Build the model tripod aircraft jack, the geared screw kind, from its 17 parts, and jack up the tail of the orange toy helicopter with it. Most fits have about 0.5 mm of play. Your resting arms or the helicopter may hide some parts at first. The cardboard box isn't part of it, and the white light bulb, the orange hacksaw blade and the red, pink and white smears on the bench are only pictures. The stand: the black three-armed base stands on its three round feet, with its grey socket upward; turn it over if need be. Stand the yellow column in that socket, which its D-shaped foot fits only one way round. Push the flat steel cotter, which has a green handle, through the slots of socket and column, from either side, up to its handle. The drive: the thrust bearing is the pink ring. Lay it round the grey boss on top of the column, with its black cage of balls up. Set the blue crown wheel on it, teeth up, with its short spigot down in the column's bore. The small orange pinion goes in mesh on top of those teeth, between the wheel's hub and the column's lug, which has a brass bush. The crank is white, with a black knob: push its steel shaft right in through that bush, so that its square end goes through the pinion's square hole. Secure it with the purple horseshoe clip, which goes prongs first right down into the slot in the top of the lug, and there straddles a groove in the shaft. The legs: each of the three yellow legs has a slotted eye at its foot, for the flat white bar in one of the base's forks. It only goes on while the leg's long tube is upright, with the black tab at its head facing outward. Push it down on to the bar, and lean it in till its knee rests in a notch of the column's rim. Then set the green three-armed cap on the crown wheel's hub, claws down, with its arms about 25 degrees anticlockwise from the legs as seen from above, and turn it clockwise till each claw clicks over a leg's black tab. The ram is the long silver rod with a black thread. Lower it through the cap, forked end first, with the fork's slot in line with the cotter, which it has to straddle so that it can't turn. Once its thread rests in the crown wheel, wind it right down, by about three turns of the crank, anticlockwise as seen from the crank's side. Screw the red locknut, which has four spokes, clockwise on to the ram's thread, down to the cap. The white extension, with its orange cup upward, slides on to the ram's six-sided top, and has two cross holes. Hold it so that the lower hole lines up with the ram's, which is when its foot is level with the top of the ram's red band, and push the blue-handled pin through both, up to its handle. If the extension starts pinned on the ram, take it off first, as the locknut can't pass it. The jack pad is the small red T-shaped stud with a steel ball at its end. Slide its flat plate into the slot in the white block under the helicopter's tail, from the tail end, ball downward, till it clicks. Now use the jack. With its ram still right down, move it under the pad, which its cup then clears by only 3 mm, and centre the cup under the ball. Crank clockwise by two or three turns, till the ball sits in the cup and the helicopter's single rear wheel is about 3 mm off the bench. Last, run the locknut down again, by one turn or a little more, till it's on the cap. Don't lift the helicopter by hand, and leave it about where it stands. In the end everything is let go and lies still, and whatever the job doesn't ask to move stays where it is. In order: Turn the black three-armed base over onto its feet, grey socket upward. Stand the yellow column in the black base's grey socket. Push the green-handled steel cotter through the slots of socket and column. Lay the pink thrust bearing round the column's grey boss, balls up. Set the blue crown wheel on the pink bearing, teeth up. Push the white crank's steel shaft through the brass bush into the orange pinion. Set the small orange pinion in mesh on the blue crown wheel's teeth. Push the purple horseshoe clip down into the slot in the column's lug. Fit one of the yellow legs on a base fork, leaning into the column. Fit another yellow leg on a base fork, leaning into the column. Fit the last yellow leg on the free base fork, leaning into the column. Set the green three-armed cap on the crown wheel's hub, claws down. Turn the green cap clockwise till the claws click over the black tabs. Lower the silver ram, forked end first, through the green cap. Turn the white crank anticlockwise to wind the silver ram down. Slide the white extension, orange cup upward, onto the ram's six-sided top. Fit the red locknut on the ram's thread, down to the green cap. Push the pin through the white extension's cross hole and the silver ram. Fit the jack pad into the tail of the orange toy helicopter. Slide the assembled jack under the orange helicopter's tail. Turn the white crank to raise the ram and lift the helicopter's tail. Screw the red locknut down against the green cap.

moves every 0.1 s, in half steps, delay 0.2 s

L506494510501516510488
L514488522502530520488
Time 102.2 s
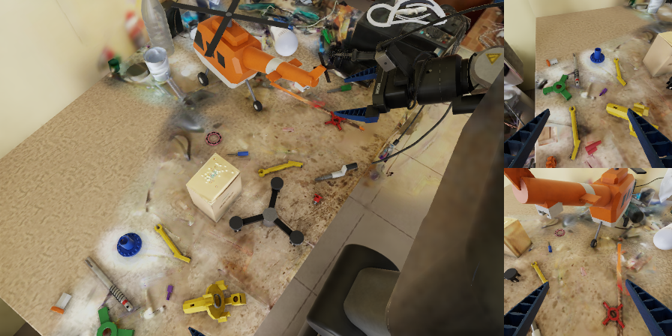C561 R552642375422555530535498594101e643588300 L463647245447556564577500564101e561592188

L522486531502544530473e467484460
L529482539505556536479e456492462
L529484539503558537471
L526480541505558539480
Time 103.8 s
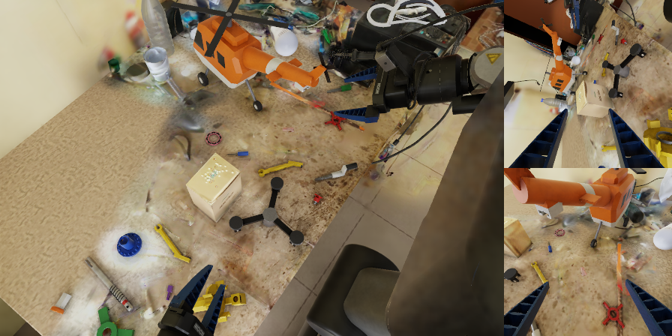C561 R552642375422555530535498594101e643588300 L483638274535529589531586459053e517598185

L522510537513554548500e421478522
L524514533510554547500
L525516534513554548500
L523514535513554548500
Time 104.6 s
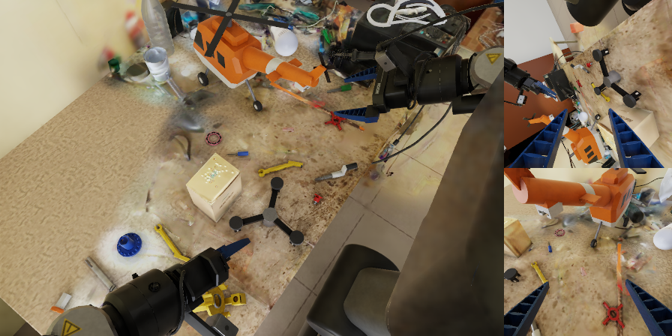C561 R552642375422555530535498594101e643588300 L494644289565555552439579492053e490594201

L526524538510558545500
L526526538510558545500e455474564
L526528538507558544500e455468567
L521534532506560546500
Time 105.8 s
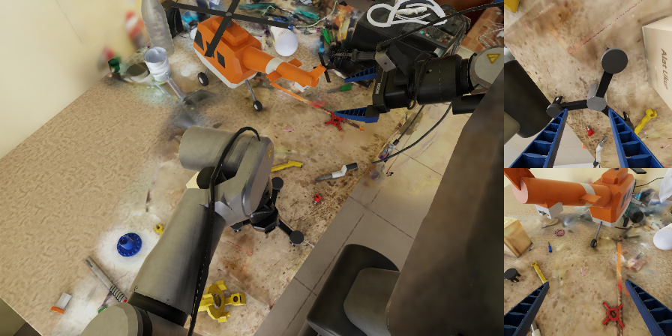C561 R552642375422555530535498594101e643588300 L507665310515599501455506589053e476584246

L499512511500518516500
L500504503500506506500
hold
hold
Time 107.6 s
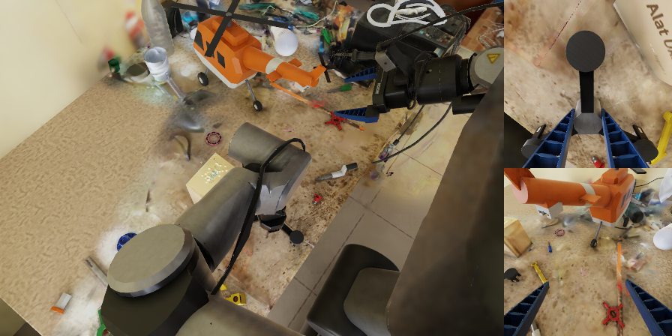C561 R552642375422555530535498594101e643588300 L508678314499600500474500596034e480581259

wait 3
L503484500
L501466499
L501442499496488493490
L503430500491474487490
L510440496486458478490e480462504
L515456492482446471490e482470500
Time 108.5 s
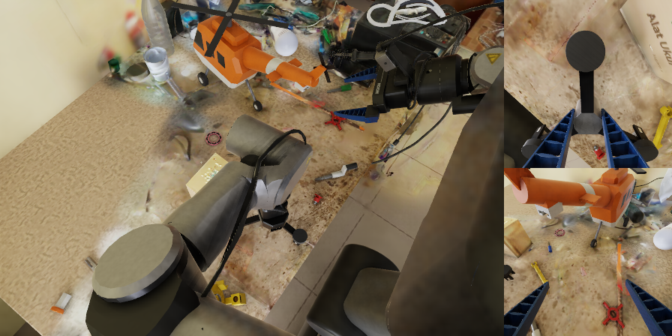C561 R552642375422555530535498594101e643588300 L509671312503600497468504595034e478578259

L508466488479440470490
L508468488478438472490
L515468487478440469490
L515466487476440467490e483494472
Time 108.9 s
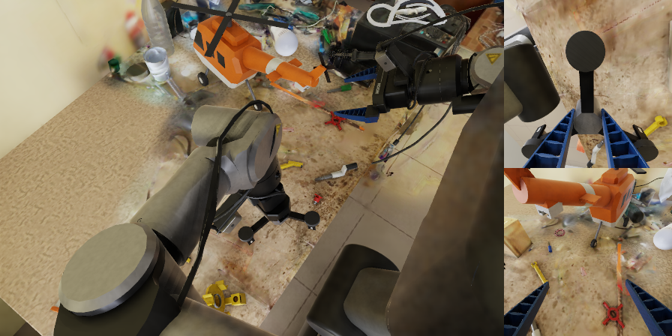C561 R552642375422555530535498594101e643588300 L512662310525596488437526574034e475574257

L514466485475440466490e482490471
L511466485474442467490
L509468484469444466490
L511466482468444464490
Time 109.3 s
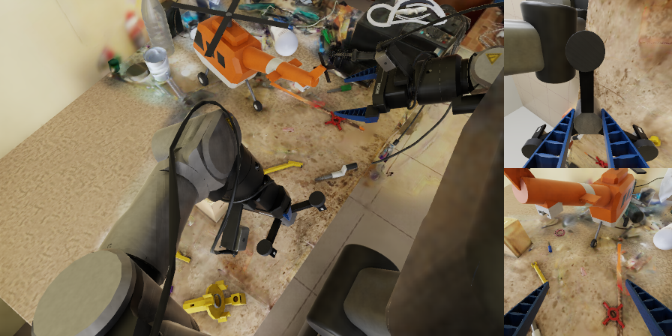C561 R552642375422555530535498594101e643588300 L515656306552585488422552535034e472574252

L509464484467446463490
L508462479466450461490e491502463
L507464481464452460490e492502467
L503466479463454461490
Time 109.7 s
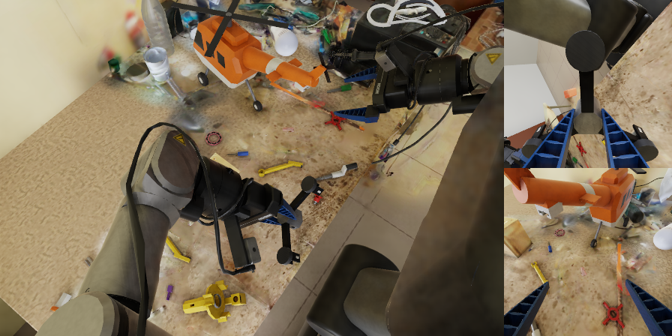C561 R552642375422555530535498594101e643588300 L518649302575566494434574490034e471577244

L503466476460456458490
L503462476460458455490
L503462479462458454490
L501462480462458454490
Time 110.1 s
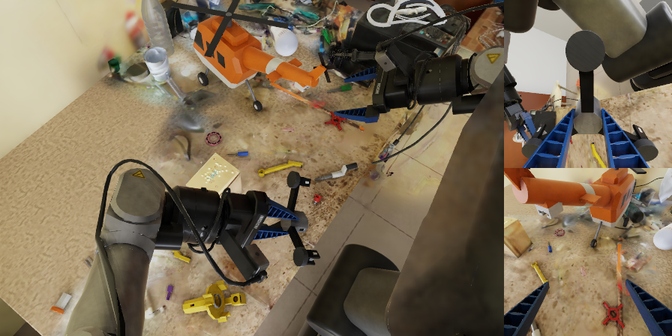C561 R552642375422555530535498594101e643588300 L519643297590542506466580451034e471579237

L500466482460460452490e504512454
L498468483460462452490e506510452
L500476484460464452490
L501476486462464451490
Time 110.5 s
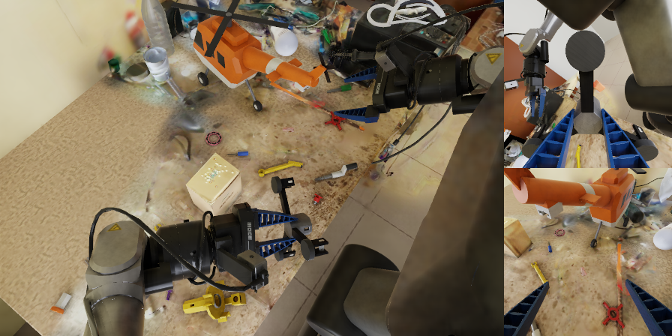C561 R552642375422555530535498594101e643588300 L519637294595519523504569427034e472583229

L501480492462466448490
L498484494464466447490
L497488500465468445490
L496492501464468444490
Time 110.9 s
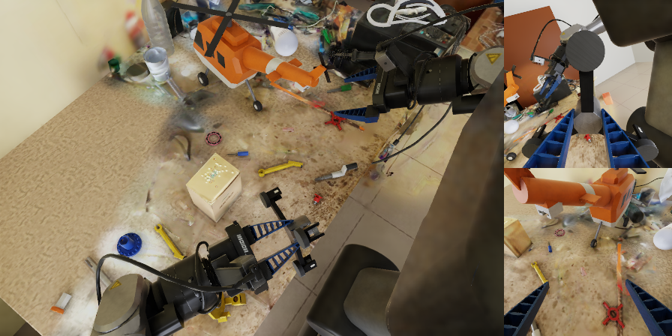C561 R552642375422555530535498594101e643588300 L518633292588494548547532418034e476587218

L495498507464470444490
L495500507467472444490
L494502511470472441490
L495504512470472441490
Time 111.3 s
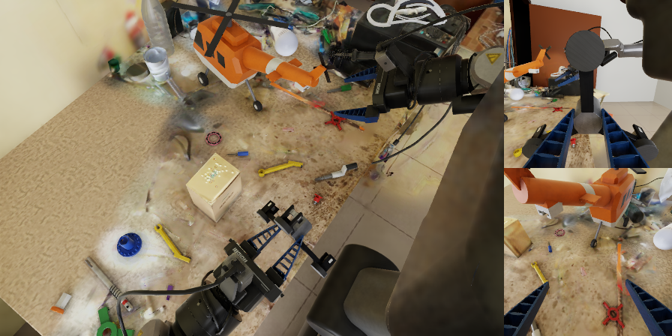C561 R552642375422555530535498594101e643588300 L517633293569480570568487428034e483592210

L497510518471472440490e554524458
L496510520473472439490e556524458
L491512524473470439490
L490512525474472438490
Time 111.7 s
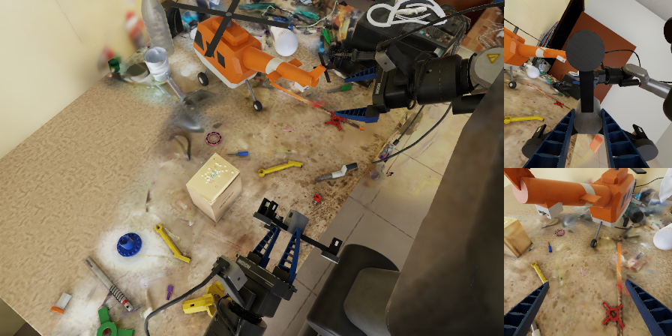C561 R552642375422555530535498594101e643588300 L516636295547475585567448447034e490596204

L493514525475474439490
L493516525475474439490
L493514525477472438490
L493514525477472438490e555504465
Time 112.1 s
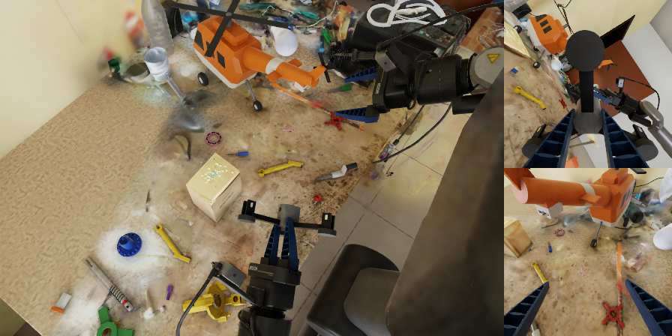C561 R552642375422555530535498594101e643588300 L514642300515483597540411478034e500599196

L494508521482478449490e549502470
L492500515488482465490
L492494509495492483490
L497488505502498493490
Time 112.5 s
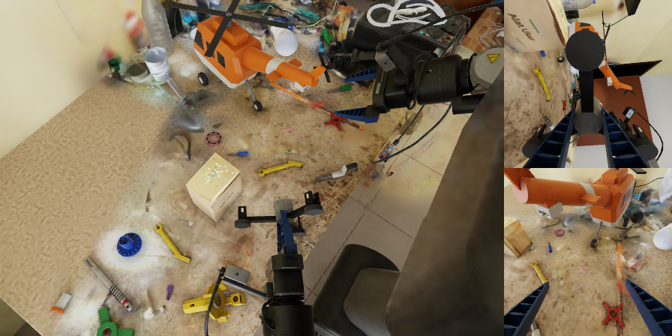C561 R552642375422555530535498594101e643588300 L513647304494499600505400500034e508599191

L496488504
L497488505
L497488505
L497488503
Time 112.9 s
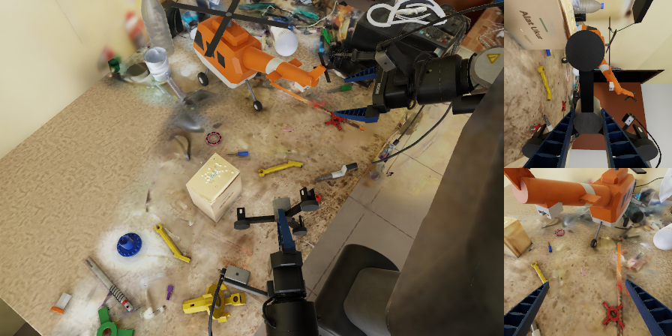C561 R552642375422555530535498594101e643588300 L513647305492502600499400502034e510599190

L497488503
L496488504
L496490504
L497490503
L497490503
L497490503
L497490503
R499494466484500503474 L497490503
R498488432466500506474 L497492503
R495484395447496510462e534458502 L497492503
R491484375436494512475e536454508 L497494503
R478494373430490511487
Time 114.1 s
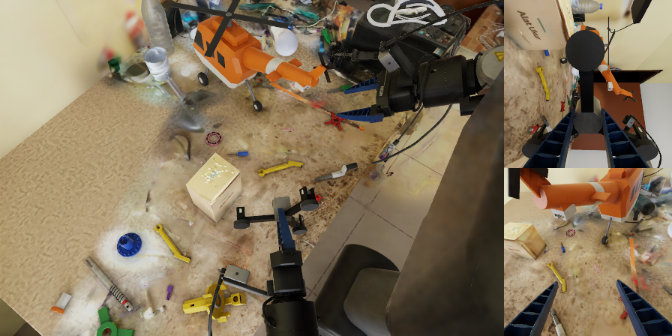C561 R552640366420556521535516592071e645585299 L513646305492501600499400501034e510599190

R466500380428490513500
R450506395430486514500
R439510404430484514500
R426516416431482516500
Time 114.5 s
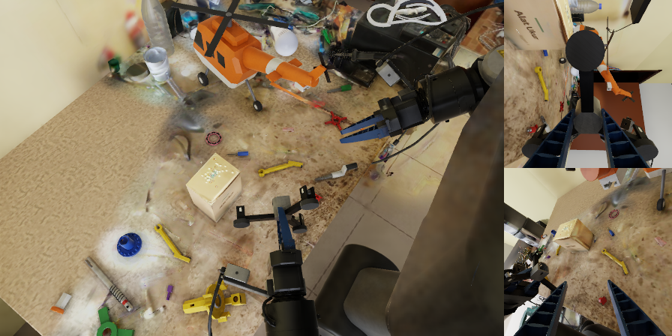C561 R546639341414550488526563573053e647583304 L513646305492500600499400500034e510599190

R418520420432480517500
R412522425432480517500
R411522427430480517500
R427516442445484514500
